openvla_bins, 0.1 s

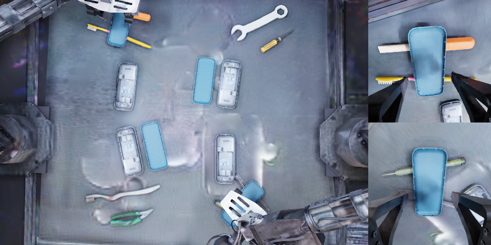R 156 221 794, 1 6 100, -75 -66 5, 63. L -181 -284 829, 2 7 100, 97 23 -4, 62. Camera 858, -2 -7 -100

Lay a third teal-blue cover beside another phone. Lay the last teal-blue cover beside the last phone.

128 129 133 127 129 128 254 129 128 132 128 128 128 255
